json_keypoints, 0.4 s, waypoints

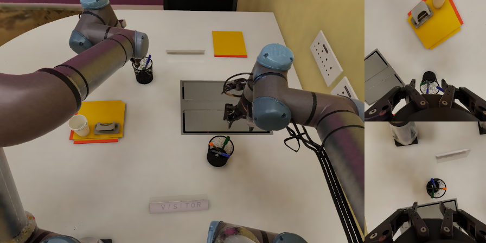R 391 -216 191, 1 3 -100, 18 98 3, 66. L 711 192 171, 17 -18 -97, 54 84 -6, 77. Camera -10 5 857, 53 -3 -85, -2 -100 3
{"right": {"points": [389.5, -219.5, 310.7, 383.2, -258.6, 189.5, 398.4, -173.8, 192.0]}, "left": {"points": [690.8, 213.8, 287.5, 737.3, 233.5, 168.3, 685.1, 151.4, 174.2]}}

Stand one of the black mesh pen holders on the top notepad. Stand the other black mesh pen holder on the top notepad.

{"right": {"points": [389.4, -219.5, 310.5, 383.1, -258.5, 189.3, 398.2, -173.9, 191.7]}, "left": {"points": [800.0, 94.6, 309.6, 818.3, 144.5, 191.4, 785.2, 52.7, 187.9]}}
